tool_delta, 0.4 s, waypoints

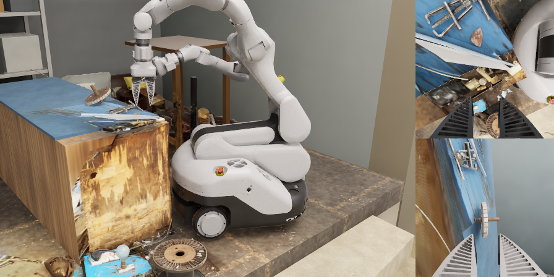R -371 451 2160, -86 34 -38, -31 -94 -13, 42. L -274 469 1742, -5 100 2, 98 4 21, 47. Base. Camera 1133, 0 34 94, 100 0 0

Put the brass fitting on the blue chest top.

R500500500500500500501 L411514566492507459501 B500500500
